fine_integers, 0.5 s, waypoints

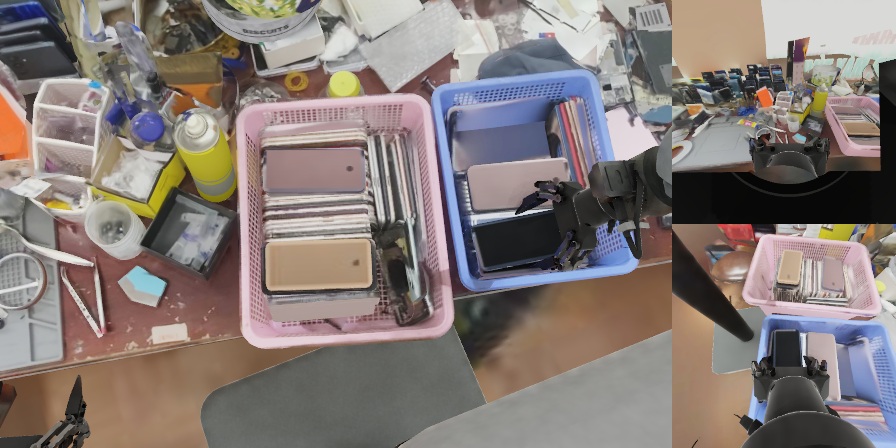R 269 -317 83, 8 40 -91, 98 -18 1, 79. L 293 322 231, 78 -24 -57, -29 -96 0, 89. Camera 126 25 1090, 25 -10 -96, -36 -93 0
26930,-31706,8289,-21767,-18256,-4659,7927,29275,32200,23113,26412,-3877,13736,8940

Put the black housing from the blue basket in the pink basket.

26909,-31709,8096,-21793,-18136,-4648,5540,29275,32200,23113,26412,-3877,13736,8940
